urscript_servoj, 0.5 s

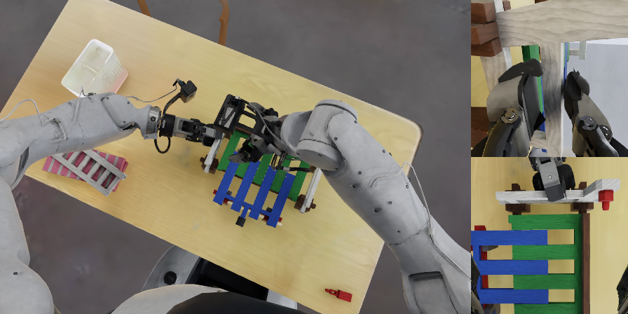R joints -16 -74 16 -83 -22 -26 59, 416 119 209, 0 64 -77, 100 0 0, 119. L joints 25 -38 17 -67 -67 -44 -42, 421 184 110, 27 -93 -25, -2 -26 96, 17. Camera 204 42 920, 22 9 -97, 39 -92 0
servoj([-0.2822, -1.2834, 0.2723, -1.4493, -0.3779, -0.4606, 1.0264]) # right
rq_move(2) # right
servoj([0.4337, -0.6680, 0.2923, -1.1650, -1.1639, -0.7642, -0.7306]) # left
rq_move(219) # left

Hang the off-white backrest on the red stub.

rq_move(0) # right
servoj([0.4367, -0.6513, 0.2902, -1.1632, -1.1709, -0.7731, -0.7494]) # left
rq_move(199) # left
